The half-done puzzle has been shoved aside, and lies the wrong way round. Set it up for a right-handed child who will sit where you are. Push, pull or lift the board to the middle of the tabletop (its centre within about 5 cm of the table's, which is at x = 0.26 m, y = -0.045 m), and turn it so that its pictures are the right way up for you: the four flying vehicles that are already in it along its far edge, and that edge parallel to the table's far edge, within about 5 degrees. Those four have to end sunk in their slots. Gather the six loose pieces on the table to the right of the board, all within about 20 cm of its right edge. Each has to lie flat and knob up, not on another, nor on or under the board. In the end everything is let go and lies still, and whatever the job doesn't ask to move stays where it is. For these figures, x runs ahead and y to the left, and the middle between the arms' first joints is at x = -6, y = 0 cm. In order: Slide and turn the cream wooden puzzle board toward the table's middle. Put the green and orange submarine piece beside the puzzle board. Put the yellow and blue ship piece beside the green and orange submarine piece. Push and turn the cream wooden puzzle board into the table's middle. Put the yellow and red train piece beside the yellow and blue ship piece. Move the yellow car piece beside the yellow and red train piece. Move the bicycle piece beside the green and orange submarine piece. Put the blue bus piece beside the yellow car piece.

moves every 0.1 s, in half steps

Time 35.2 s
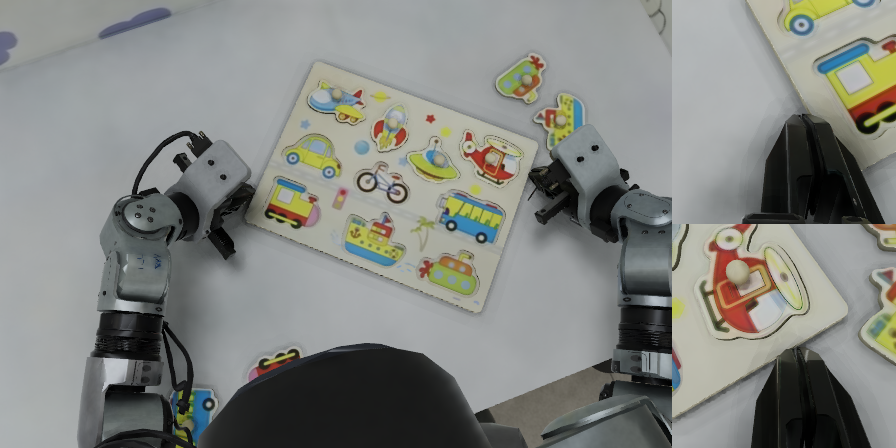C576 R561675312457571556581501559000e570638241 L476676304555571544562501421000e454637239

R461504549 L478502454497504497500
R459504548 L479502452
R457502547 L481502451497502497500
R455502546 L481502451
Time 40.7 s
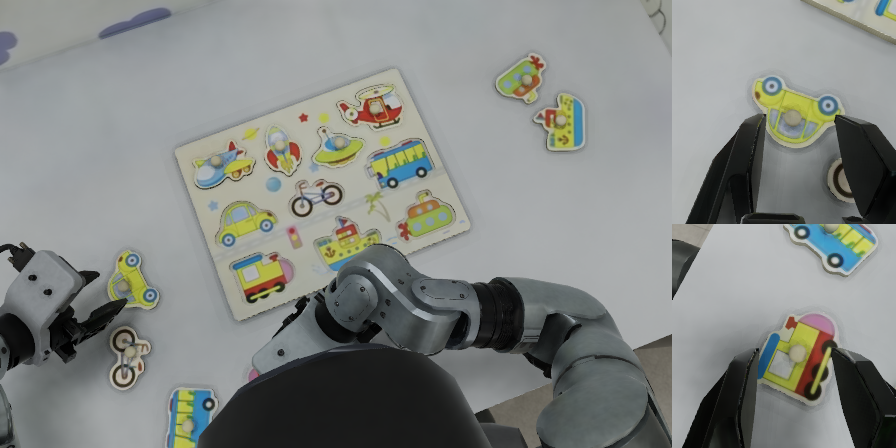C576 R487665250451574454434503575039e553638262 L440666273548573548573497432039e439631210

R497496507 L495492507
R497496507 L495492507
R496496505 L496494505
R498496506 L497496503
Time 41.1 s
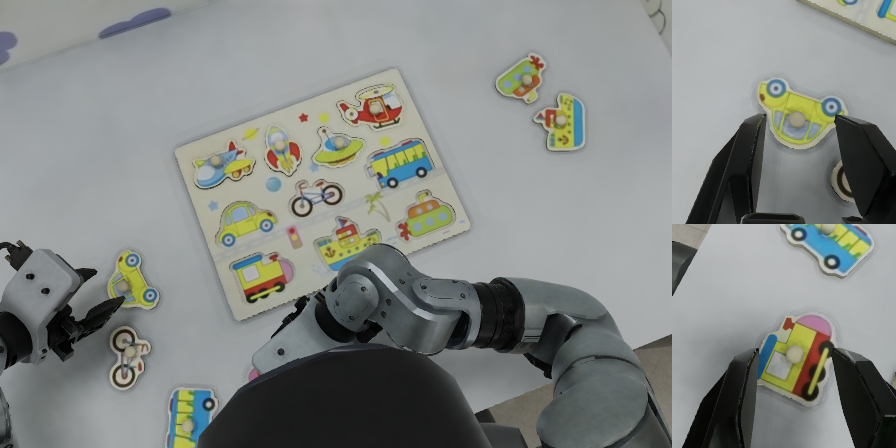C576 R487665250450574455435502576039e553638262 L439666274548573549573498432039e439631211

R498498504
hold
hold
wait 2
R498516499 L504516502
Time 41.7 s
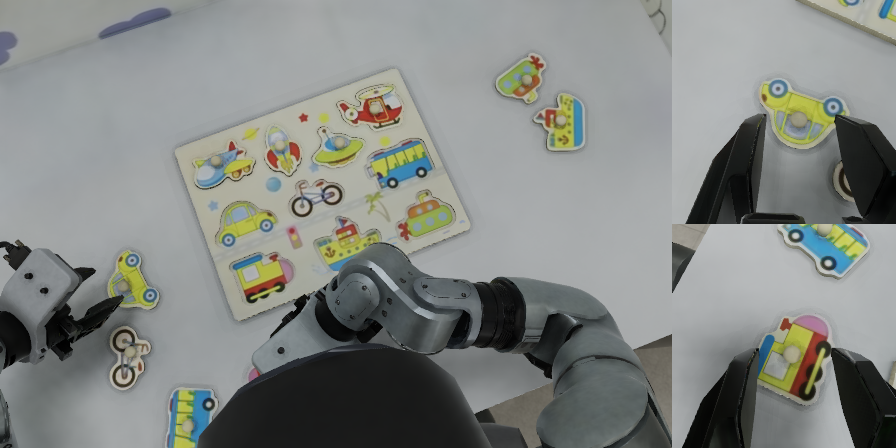C576 R487665251449574455435501576039e553638262 L439666274547573550573499432039e439631211

R495532496 L509532504
R494544493501498498493 L513546505498500499492
R493548491501498498493 L513550505498500499492
R494540493501498498493 L509542504498500499493
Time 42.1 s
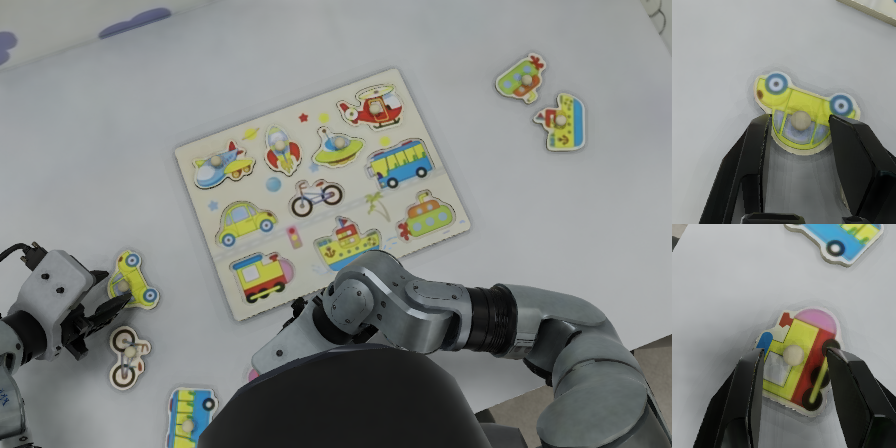C576 R486672250450574455435502576032e553639260 L440672275547573549573498432032e441633212

R496532494 L510534502
R497516497502498501469 L508520501500502500469
R499508497502498501470 L508510501500502500470
R499504497502498501484 L506504500500502500484
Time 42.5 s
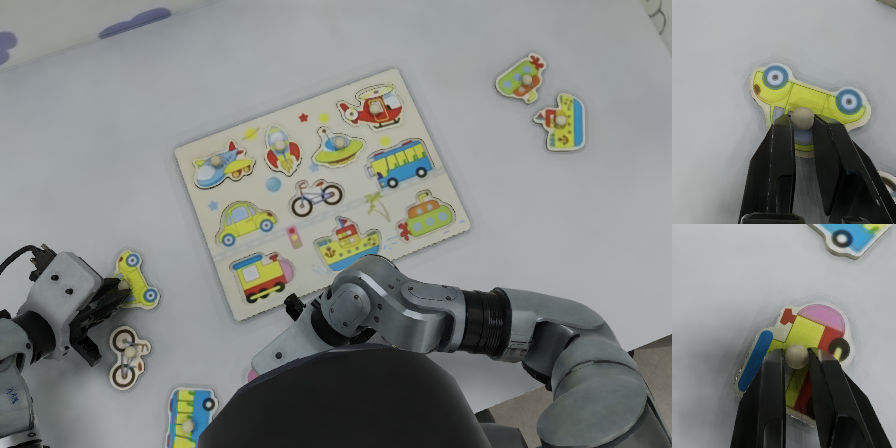C576 R485674250450574455435502576012e553640259 L441675275547573549573499432012e442634212

R501504498503498499489 L506504500500500500490
R501504498503498499489 L506504500500500500490
R501504498501500498489 L506504500499500497490
R501490498 L507490499
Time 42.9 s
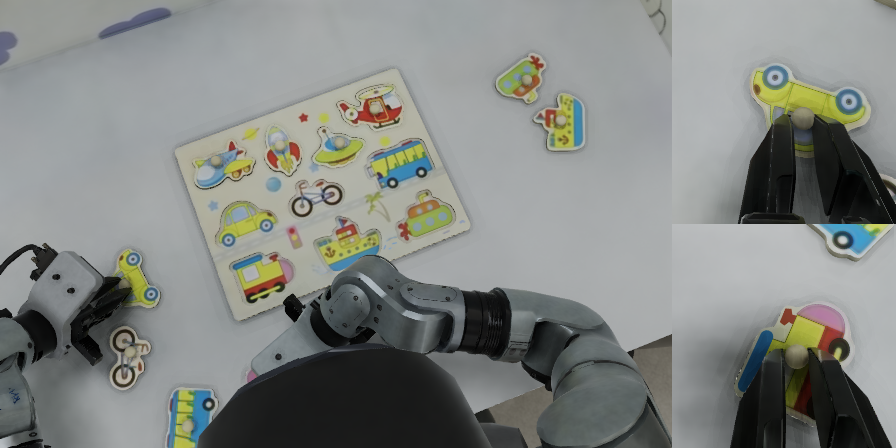C576 R485674250450574455435502576012e553640259 L441675275547573550573499432012e442634212

R502476501 L505478498
R502460501 L503462499
R499452502 L499450502
R499466502 L499464502
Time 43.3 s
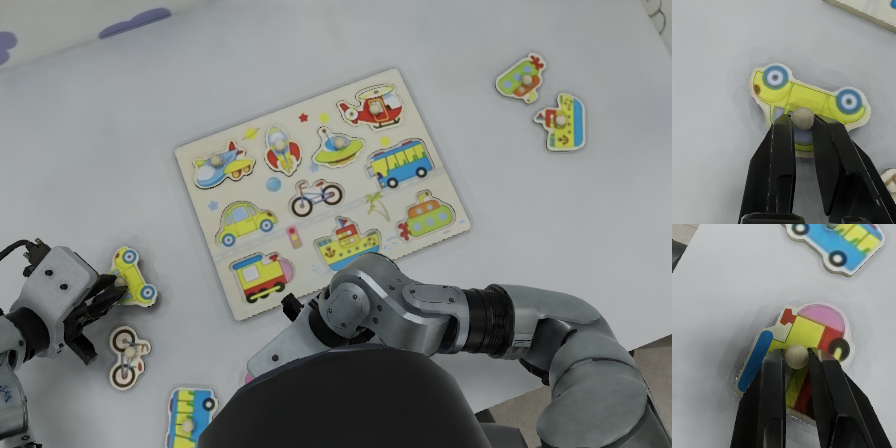C576 R485669249450574455435502576012e552639260 L441669275547574549573499432012e440633212

R499482502 L500480500
R500492504 L500492500
R500496504 L500494500
R498496504 L498496499
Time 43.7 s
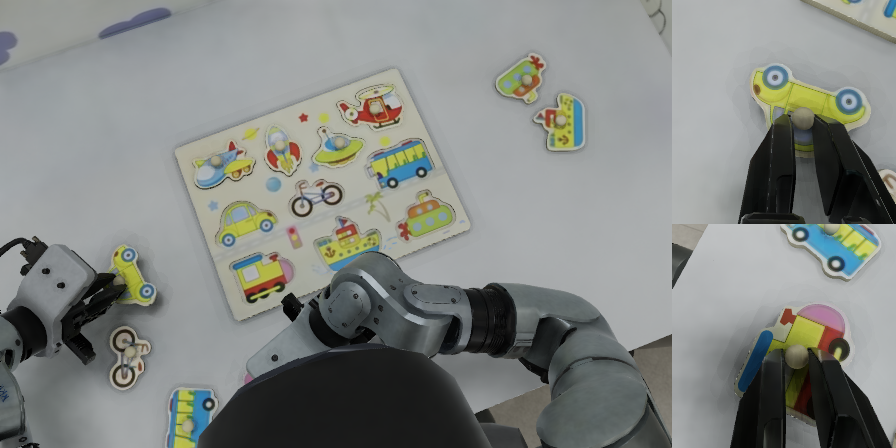C576 R485667249450574455435503576012e552639261 L441668275547573549573498432012e440632212

R498496504 L498496499
R498496504
hold
hold
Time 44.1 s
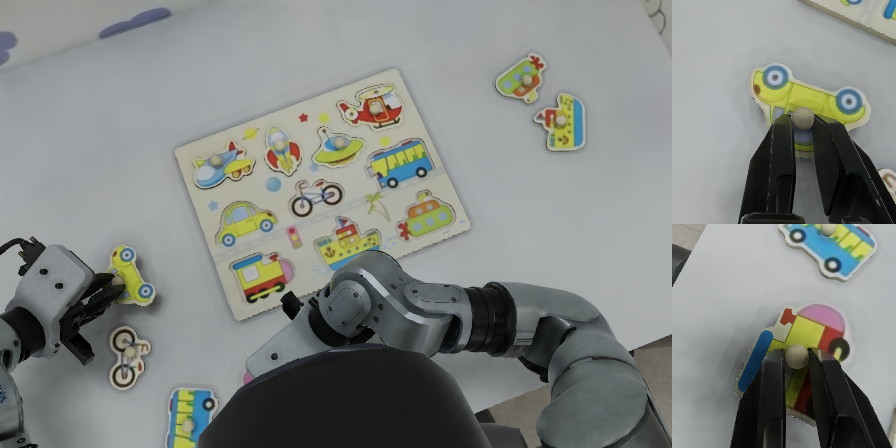C576 R485667249450574455435502576012e553639261 L441668275547573549573498432012e440632211

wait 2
R517492511502506501490 L510496497500504500490
R534484523502514501490 L520492498500506500490
R571480544500530500490 L542488493500512500490
R591476557499542502490 L558486489500516500490
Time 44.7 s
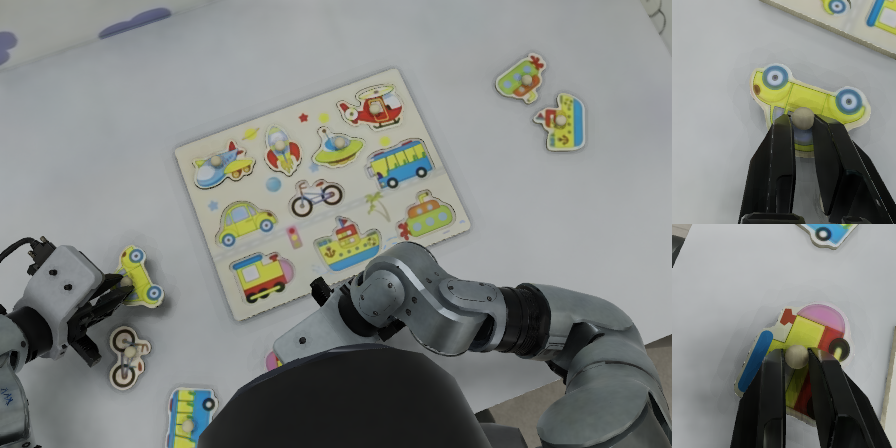C576 R494666255446575462445502583012e561637258 L445666274549573547570498429012e440632210

R610480569499550502490 L580486485500522500490
R609480573501550507490 L591488483502526501490
R610484580504552506490 L600494483502528501490
R612486585506552507490 L603498482500528500490
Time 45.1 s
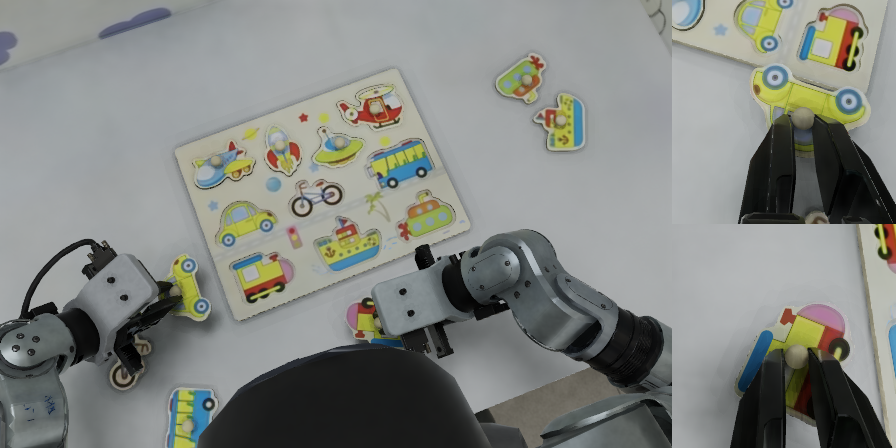C576 R515665266437575480473503596012e578631245 L460664271556573539558499419012e441633209

R614488590505554504490 L603502480500528500490
R619490590505554504490 L603502480499528502490
R621490589503556503490 L603502480500528500490
R627492585503556503490 L603504480499528502490
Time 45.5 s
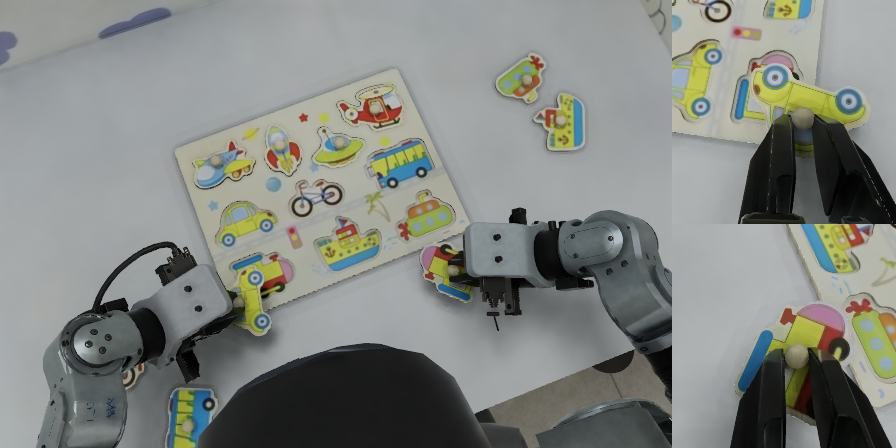C576 R536664280434575502505501600012e583626236 L478664268562573529544499410012e443635212

R630494584501556503490 L602506477500528500490
R631496582501556503490e513480501 L602508477499530502490
R633496581499558502490e512480513 L598516478497528501490
R634494579501558503490 L596524477497528501490
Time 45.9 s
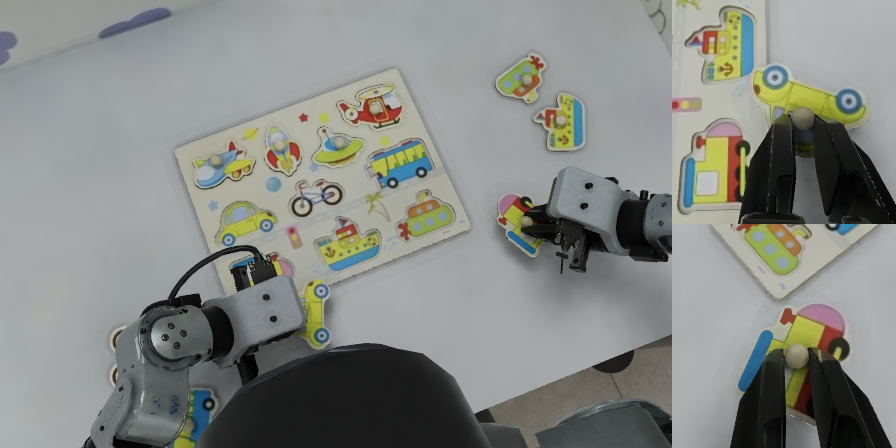C576 R557664294438575523536501593012e585624237 L494665265566573519528499404012e446638218

R632504578501558503490 L573538480497520501490
R634514574500556500490 L551546486499514502490
R602536551498542499490 L526544494502508501490
R576556527496530498490 L517538496
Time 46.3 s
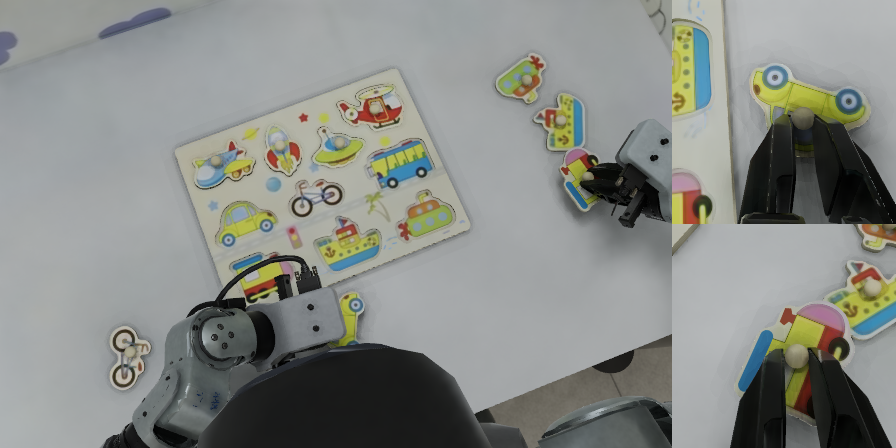C576 R575667306445573541561501579012e583624244 L501672263567574513522498402012e449641220

R541556506496514498490 L509528499
R524548495497506497490 L508520501
R515526491 L508510501
R509512493 L509504499
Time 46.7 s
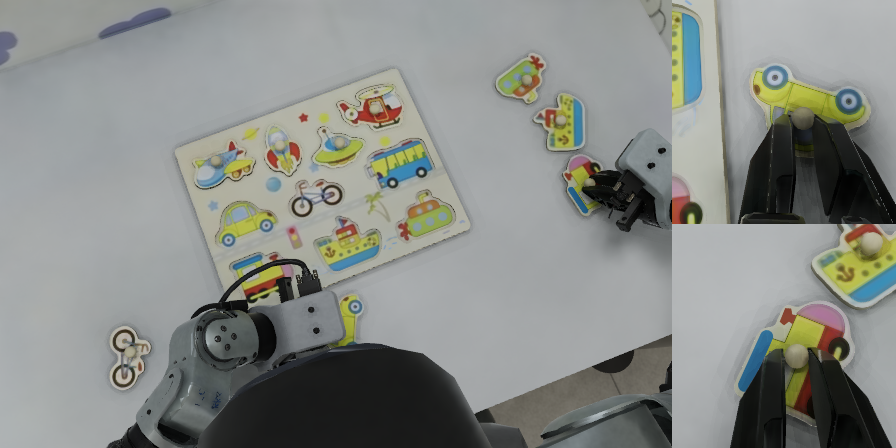C576 R578673307447574542563501577012e581626247 L501675263567574513521498402012e450641218

R510502497 L509500499
R508502497 L509500499
R508502497 L509500499
R507500499 L509500499
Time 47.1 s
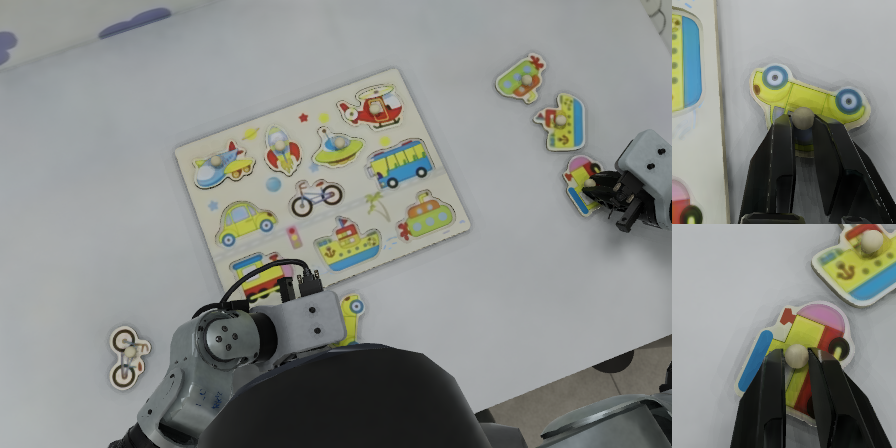C576 R578674307447574542564501577012e581626247 L502675263567573513521498402012e450641218

R507500499 L507500499
R507500499
R504500500
hold
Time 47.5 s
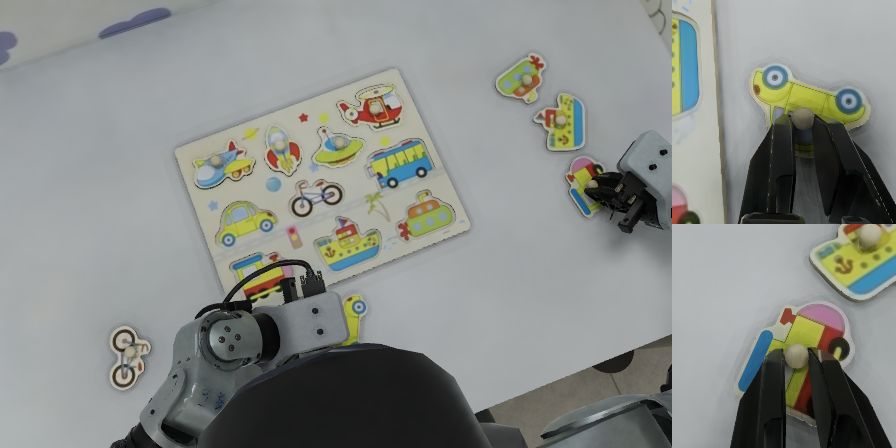C576 R579674306448574542564501577012e581626247 L502675263567573513520499402012e450642219

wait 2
R500496500500500500529 L500498500500500500529
R500494500500500500529 L500494500500500500529
R500486500499500502522 L500490500500500500522
R499478502 L499490502
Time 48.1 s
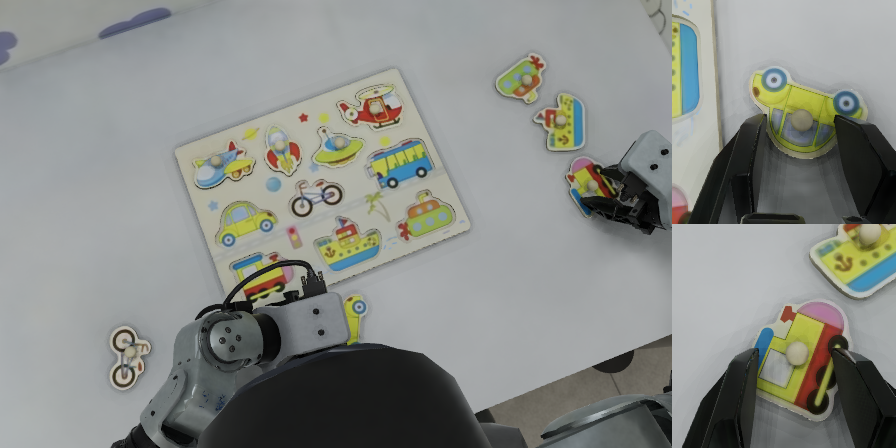C576 R579673306449575541564501577039e582625246 L503674263567573513520499402039e450641219

R484448496501496503500 L498472504
R468420489503492503500 L497454501
R424426469505474504500 L468440498499494502500
R387448454504462506500 L438438492497488503500
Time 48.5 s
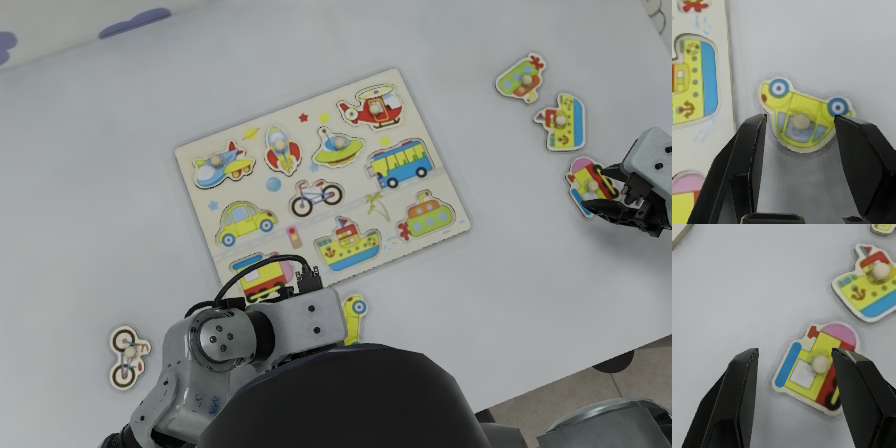C576 R573664301446576536556501583039e585622240 L500667263566574515522500402039e448640219

R365476440504454506500 L405458489498480504500
R362488435503452503500 L393476486499478502500
R363500429500450504500 L383490491501478503500
R365502427501450503500 L382492497503478503500
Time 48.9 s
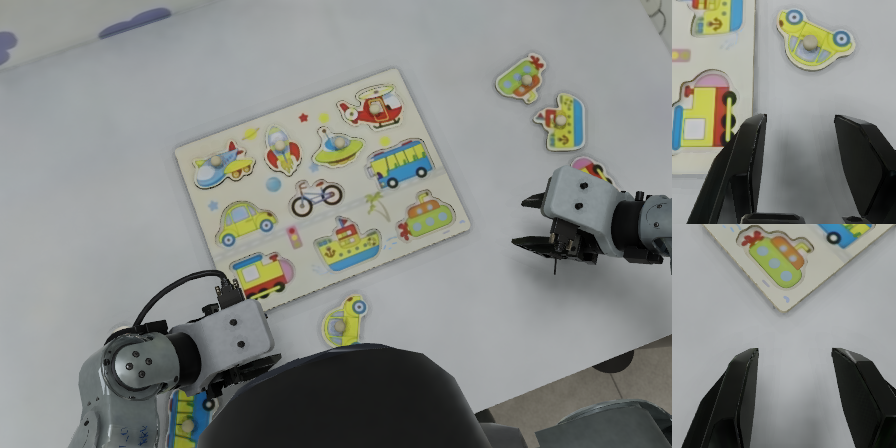C576 R550662290436574519530501595039e585623236 L482664259562576520534497406039e442634208

R368506426501452503500 L380496498502478505500
R367508424500452500500 L378496497504478506500
R368508422500452500500 L376498497504478506500
R369510418498452499500 L374498496502476505500
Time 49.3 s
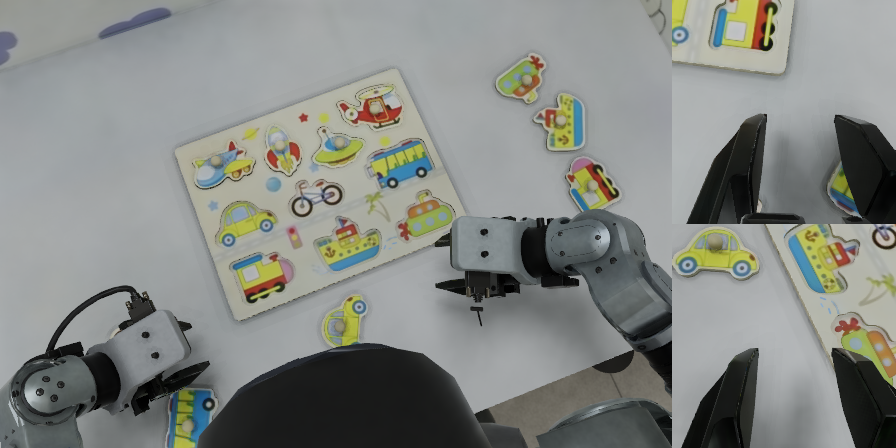C576 R526662279433574501501500600039e583626240 L462665257557577528546498411039e441629199

R376512419498452499500 L381498494502478505500
R380514418496454498500 L390498494500480504500
R406514429494462498500 L414498493501484503500e484470496
R431512441494472498500 L433496494501488503500e484468498
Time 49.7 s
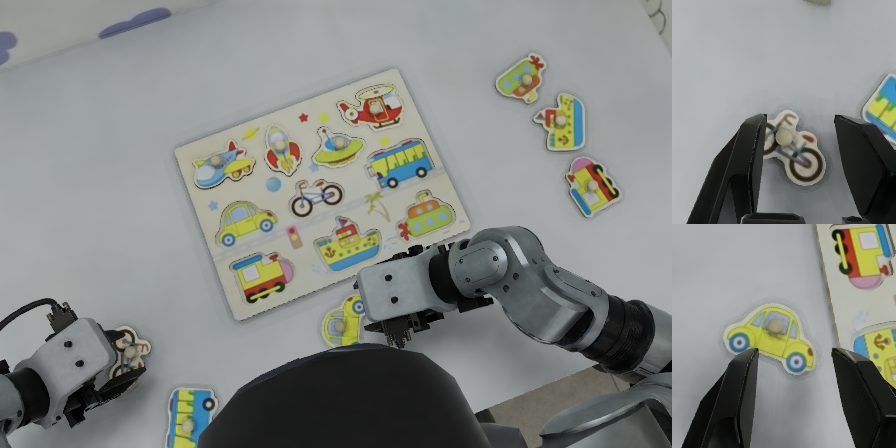C576 R507664268435574483475500597039e575631251 L446666255552579533555498417039e440626197

R465510464496486498500 L462494497502492501500
R482504480498494499500 L481494503
R492500492 L490494503
R491496496 L493494501
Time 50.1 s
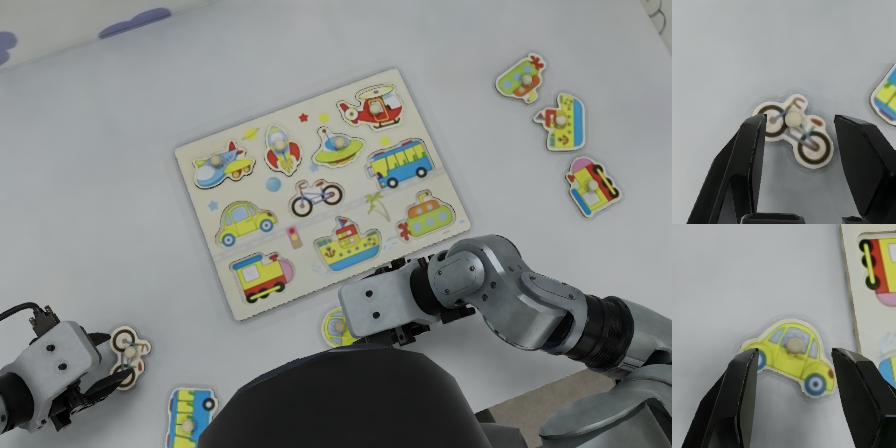C576 R505665265437575480472502596039e573633253 L444666255552579534557498418039e439624197

R492496499 L493494501
R492496499 L493494501
R494496498 L493496501
R496496498 L496498500
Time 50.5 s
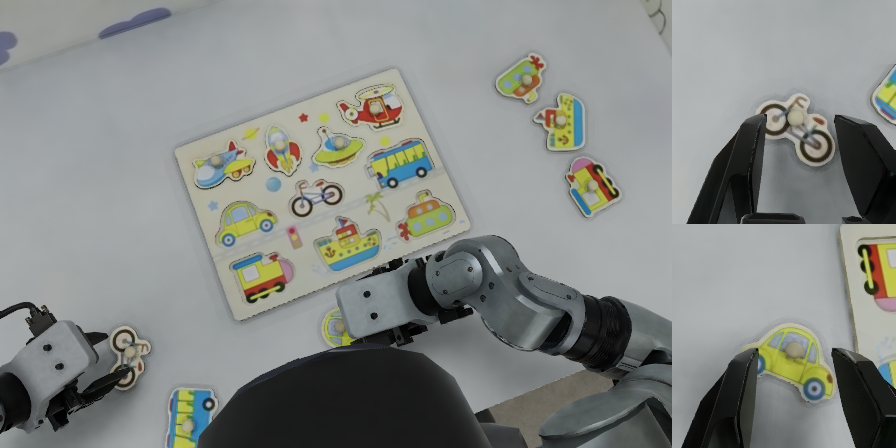C576 R504665264437575480471502596039e573633253 L443665255551579535557499418039e439624197

hold
hold
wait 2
R496516500 L502516501
R494532500 L505532504
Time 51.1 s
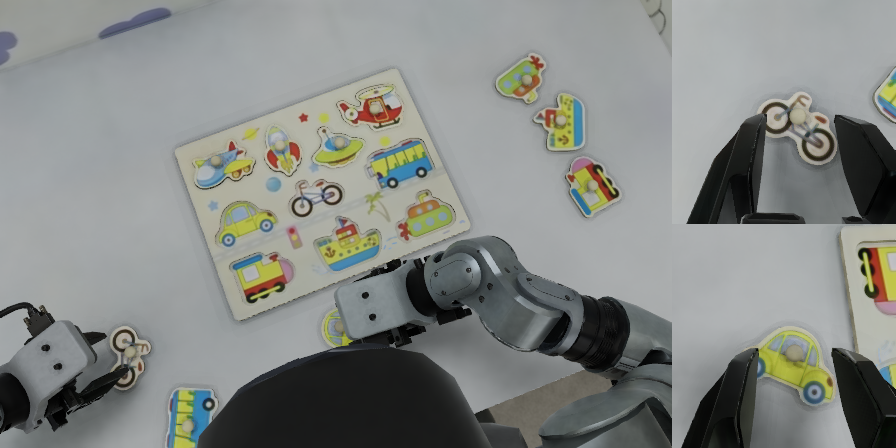C576 R503666264436574480471501596039e572633253 L443666256551578535558499418039e439624197

R492546499500500500492 L507546503498500499492
R492550499500500500492 L508550501498502499492
R493542497500498500493 L506542500497502501494
R495532496 L506534500
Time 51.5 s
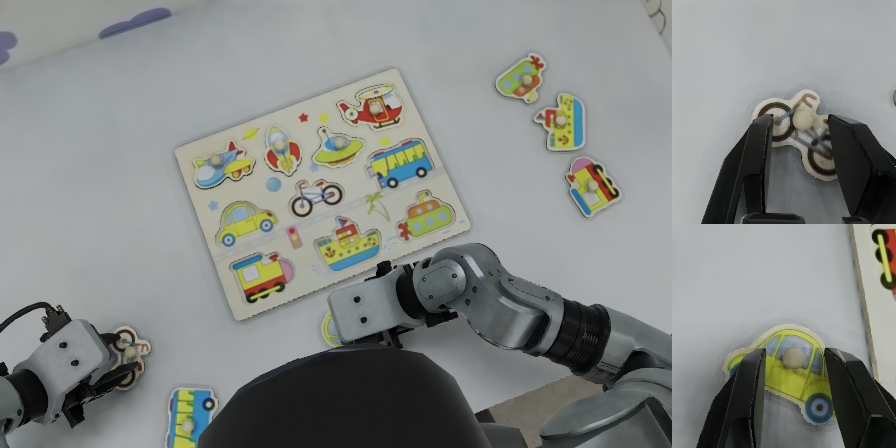C576 R502673264436574480471501596030e571635251 L443673256551578535558499418031e440627199

R499518497500500500469 L504520500497502501469
R501508498500500500470 L504512500500500500470
R501504498498500499484 L504506500500500500484
R501504498498500499489 L504504500500500500489e498496499
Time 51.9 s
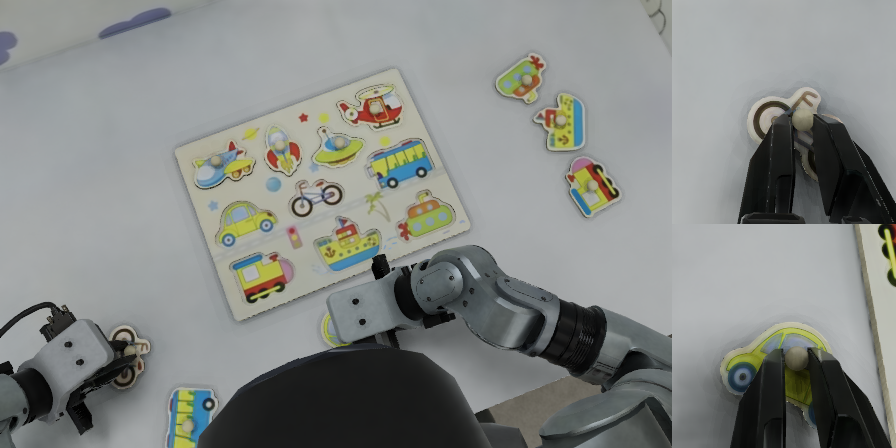C576 R502674264436574480470501596012e571635251 L444674257551579535557499418012e440628199

R501504498498500499489 L504504500498500499489
R503504499498500499489 L505506498498500499489
R503490499 L503492497
R503476499 L503478497
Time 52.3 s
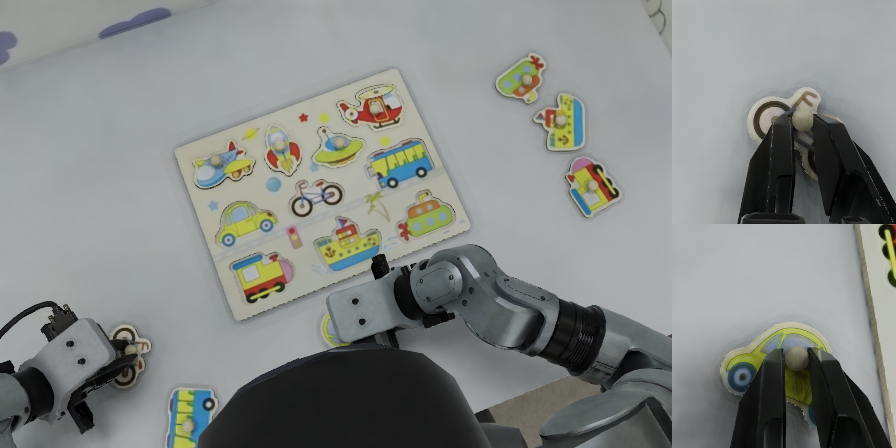C576 R502674264437575479470501596012e571635251 L444674256550579535558499418012e440627199

R502460501 L503462497
R497450501 L498448504
R498464499 L498462504
R500480500 L500478504
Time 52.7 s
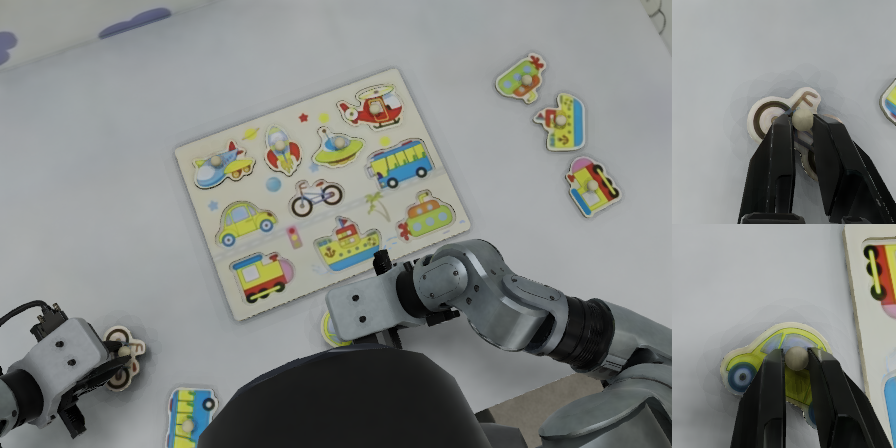C576 R502668264437575480471501596012e571635253 L444669256550579535558499419012e439624198

R500492500 L500490504
R499494502 L499492502
R499494502 L498494504
R500494500 L498494504
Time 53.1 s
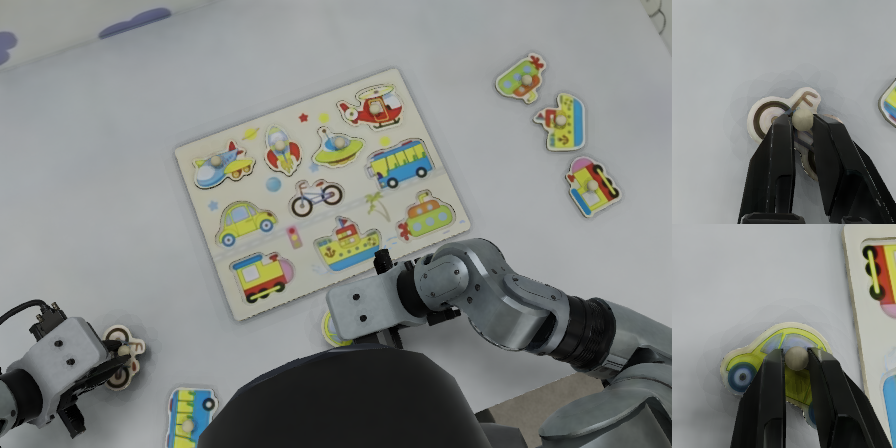C576 R502668264437575479471502596012e571634253 L444668256550579535558499419012e438624198

R498496499 L499496502
hold
hold
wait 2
R515494511500504500490 L519492501500506500490
